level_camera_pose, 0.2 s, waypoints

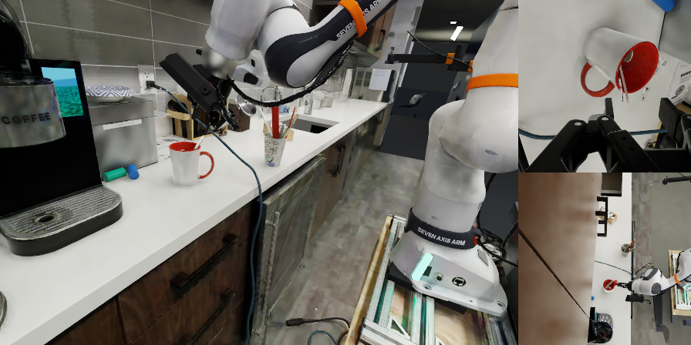R -131 152 637, -32 82 47, -73 -53 43, 48. Camera 554, 4 40 92, 100 -9 0
R467538409468582547427447543048

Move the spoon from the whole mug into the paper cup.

R468545413466582546426447540048
